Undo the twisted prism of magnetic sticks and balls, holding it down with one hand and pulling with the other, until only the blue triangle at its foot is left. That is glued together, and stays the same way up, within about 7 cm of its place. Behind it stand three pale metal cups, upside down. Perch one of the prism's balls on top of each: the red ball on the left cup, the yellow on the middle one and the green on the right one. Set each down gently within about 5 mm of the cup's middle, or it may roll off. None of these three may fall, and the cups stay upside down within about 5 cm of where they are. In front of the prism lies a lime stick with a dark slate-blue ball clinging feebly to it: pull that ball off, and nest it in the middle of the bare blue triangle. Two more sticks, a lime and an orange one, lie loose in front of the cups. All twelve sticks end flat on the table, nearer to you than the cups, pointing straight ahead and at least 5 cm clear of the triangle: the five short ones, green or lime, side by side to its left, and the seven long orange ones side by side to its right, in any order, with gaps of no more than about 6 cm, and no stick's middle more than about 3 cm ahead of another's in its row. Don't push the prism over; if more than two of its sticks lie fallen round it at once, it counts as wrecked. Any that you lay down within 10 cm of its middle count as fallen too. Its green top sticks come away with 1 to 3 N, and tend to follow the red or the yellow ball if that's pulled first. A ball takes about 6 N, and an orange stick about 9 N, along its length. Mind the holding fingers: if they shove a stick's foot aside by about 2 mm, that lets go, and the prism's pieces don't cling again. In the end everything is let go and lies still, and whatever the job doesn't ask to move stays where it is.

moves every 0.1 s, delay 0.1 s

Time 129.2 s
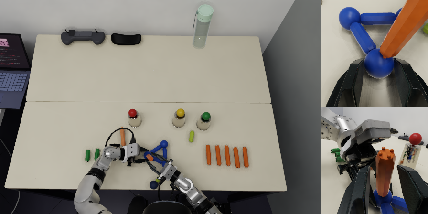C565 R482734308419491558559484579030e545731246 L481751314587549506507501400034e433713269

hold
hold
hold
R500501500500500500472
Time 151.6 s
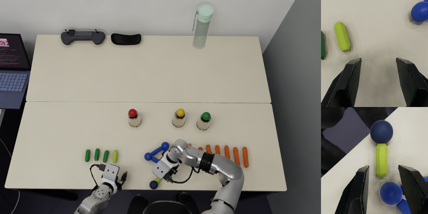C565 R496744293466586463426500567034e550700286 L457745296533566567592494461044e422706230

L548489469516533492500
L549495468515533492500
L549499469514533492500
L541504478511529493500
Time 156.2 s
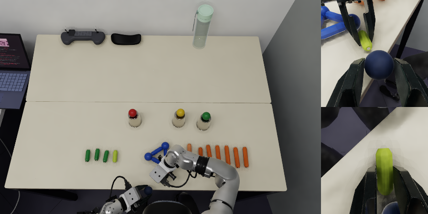C565 R493754290466586462427501568017e548705285 L483744279579542545549501413033e425708225

L500497501
L500498501
L500498500
L500498500
hold
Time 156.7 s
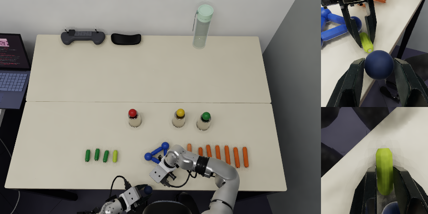C565 R493754291466586462427501568017e548705285 L483744279579542545549501413033e425708225

hold
hold
hold
hold
R500500500500500500514
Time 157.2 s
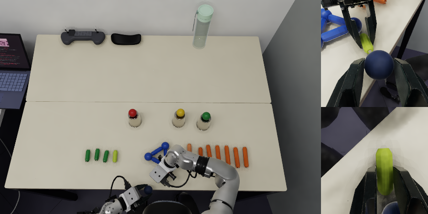C565 R493754291466586462427501568017e548705285 L483743279579541545549501413033e425708225

R500500500500500500511
R500500500500500500509
hold
hold
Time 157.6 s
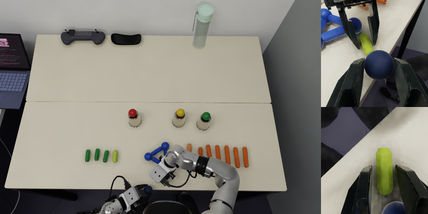C565 R493754291466586463427501568027e548705285 L483743279579541545549501413033e425708225

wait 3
R500493500
R501485501
R501477502 L501490513
R500472502 L502479525499500500490
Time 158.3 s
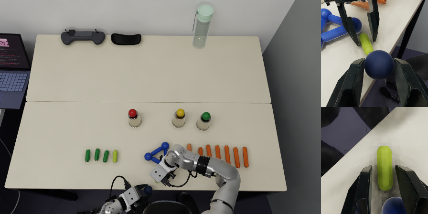C565 R494752291467587463427501568027e549704285 L483743280579541545549501413033e424708226

R510470501496505505500 L506479546498499501490
R519468500492511509500 L508485558497498501490
R534475497488516514507 L510498563496498502490
R541482493487517517507 L508512559493497503490
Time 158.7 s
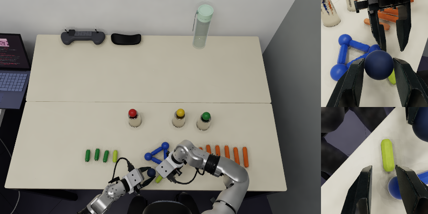C565 R499744292462585463432501573027e554700283 L487734294580539546548504413033e424712239

R538489495490513514505e536489467 L507520544493498503490
R527489497494508512500e522488478 L506524532494498503490
R512493499497503507500 L502518516496498502490
R504497499498502504500 L499509509
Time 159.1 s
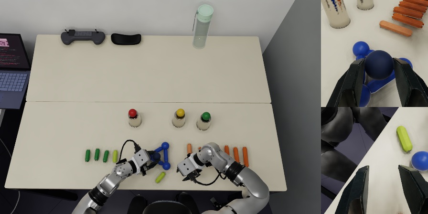C565 R513740290443573462446501584034e567697271 L492739311578543545550499413033e430718255

R499498500 L498501505
L499499504
L499499504
L499498505
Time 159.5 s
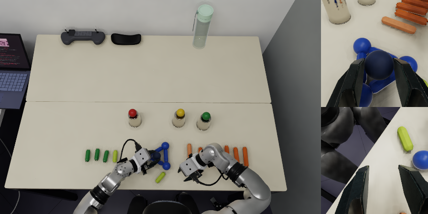C565 R514739290441572462446500584034e568696270 L491741311578544544550498414033e431719256

L499498504
L500498503
hold
hold
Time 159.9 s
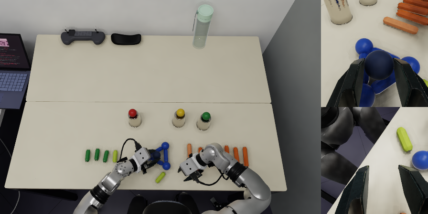C565 R514739290441571462446500584034e568696270 L491741312578544545551499414033e431719256

hold
hold
L506502503
L513505506500501501490
L512510504
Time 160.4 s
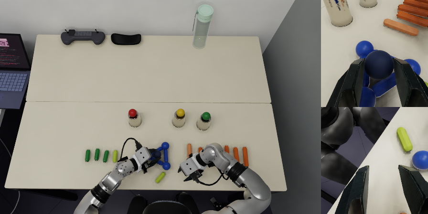C565 R514739290440571462446500584034e568696270 L492740313578544545551499414033e431719257

L506515502
L501514500
L501512499
L500510498
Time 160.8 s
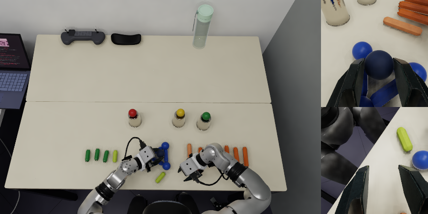C565 R514739290440571462446500584034e568696270 L495744314578545545550500413033e434721259

L500510498
L500507498
L501506498
L501504498
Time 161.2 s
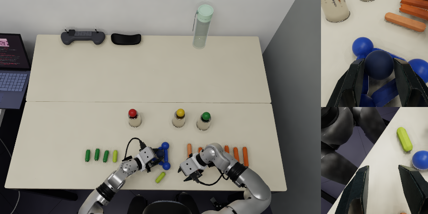C565 R514739290440571462446500584034e568696270 L495746314577545545550500414033e434722259

L501503498
L500502497
L501502497
L501502498
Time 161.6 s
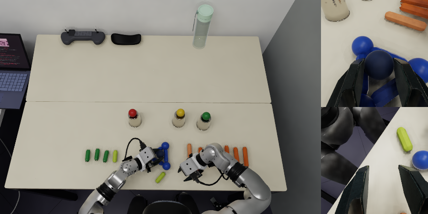C565 R514739290440571462446500584034e568696270 L495747315577545545550500414033e435722259

hold
hold
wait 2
L500500500500500500514
L500500500500500500510
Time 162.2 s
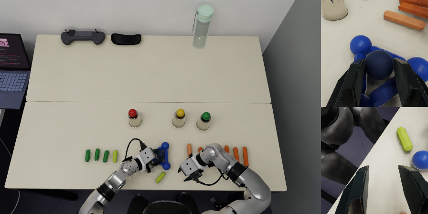C565 R514739290440571462446500584034e568696270 L495747314578545545550500413033e435722258

L500500500500500500508
hold
hold
hold
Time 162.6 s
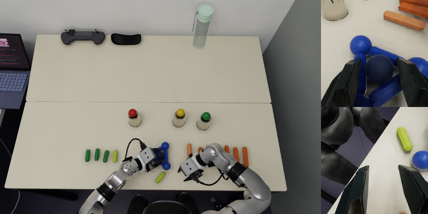C565 R514739290440571462446500584034e568696270 L495747314578545545550500413043e435722258

L499493499
L497487498
L496478497
L495474498
L491479488501498499500
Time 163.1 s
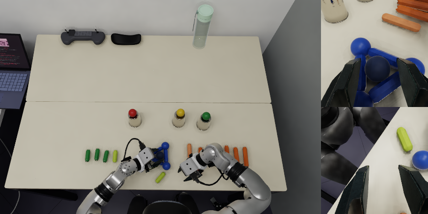C565 R514739290440571462446500584034e568696270 L494744313578546544549500413043e433721258

L487484478501496499500
L488493462500493500495
L493496453501492500495
L500502452501492501500
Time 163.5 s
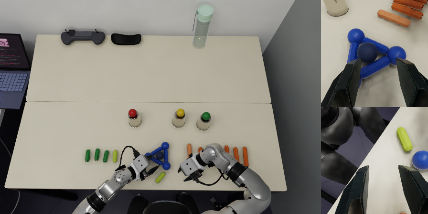C565 R514739290440571462446500584034e568696270 L489741303574547548555498417040e428718249

L505505457503492501500
L509509474503494501500
L511513484502496500500
L508509494
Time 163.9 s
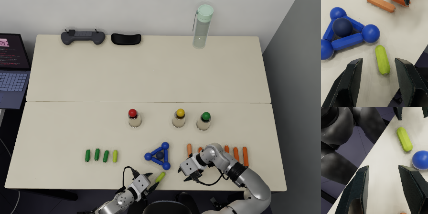C565 R514739290440571462446500584034e568696270 L490744290569548555563499422038e426716237

L503507495
L501504496
L501502497
L501502497
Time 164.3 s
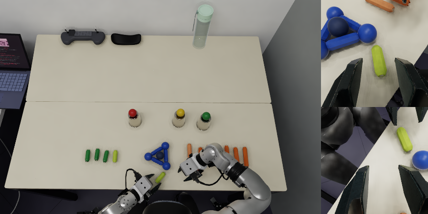C565 R514739290440571462446500584034e568696270 L491746289568547556564500423038e428718236

L501502497
L501502497
L501501498
hold
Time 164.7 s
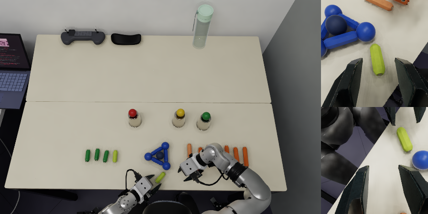C565 R514739290440571462446500584034e568696270 L491746289568547556564500423038e428718236

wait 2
L505509506
L510518512
L510522513
L508521508
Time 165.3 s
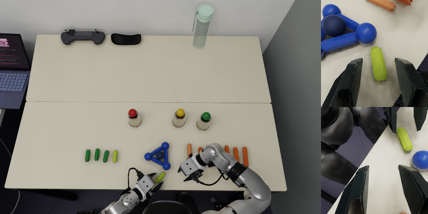C565 R514739290440571462446500584034e568696270 L493749291568547557564500423038e430721237

L504514504
L503507502
L501502501501500500494
L501500502501500500494
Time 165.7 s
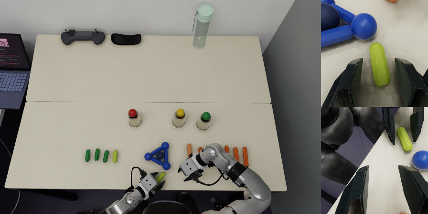C565 R514739290440571462446500584034e568696270 L495754292567548556564499423038e432723239

hold
hold
hold
hold
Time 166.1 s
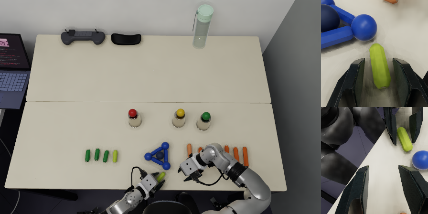C565 R514739290440571462446500584034e568696270 L495754293568547557564500423033e433724239

L500500500500500500467
L500500500500500500467
L500499500500500500481
L500500500500500500484
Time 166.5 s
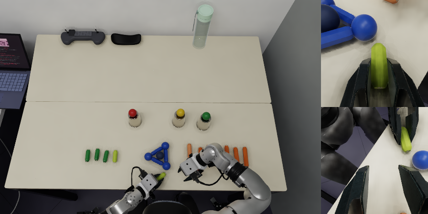C565 R514739290440571462446500584034e568696270 L495754293568547557564500423017e433724239

L500499500500500499484
L500499500500500499484
L500496500
L499493500
L499483500
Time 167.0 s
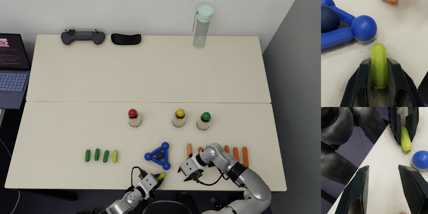C565 R514739290440571462446500584034e568696270 L495754293568547556564500423017e432724239

L500474501
L500480501
L500489500
L499497500
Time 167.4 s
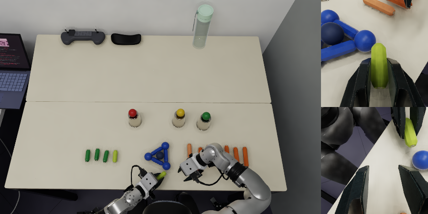C565 R514739290440571462446500584034e568696270 L495748293568547556564499423017e431723240

L499498501
hold
hold
hold
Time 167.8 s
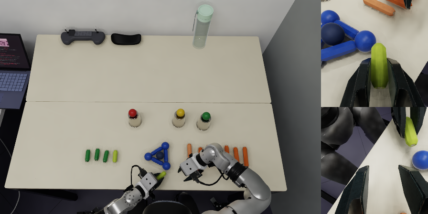C565 R514739290440571462446500584034e568696270 L495747293568547556564499423017e431722240

hold
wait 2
L485496502498491501508
L470493504496482502500
L454492514494473503500
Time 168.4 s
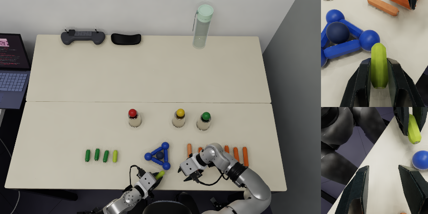C565 R514739290440571462447500584034e568696270 L494747293566547558566499425017e431722240

L447493524494470503500
L442497531493468503500
L441501533492468502500
L442507534492467503500
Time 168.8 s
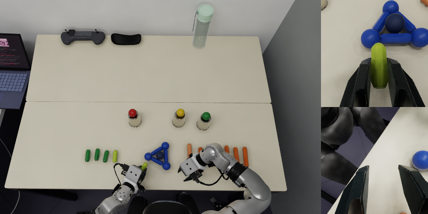C565 R514739290440571462447500584034e568696270 L477744300542554573587498451017e430721236

L443511533491467503500
L455518524492471503500
L465522516492474502500
L481523507495484502500
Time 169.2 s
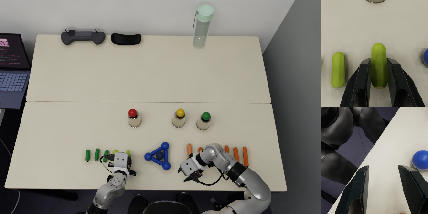C565 R514739290440571462447500584034e568696270 L459747313509562578599499490017e435726243

L490522504497493501500
L495515501
L499511500
L499505500500500501514
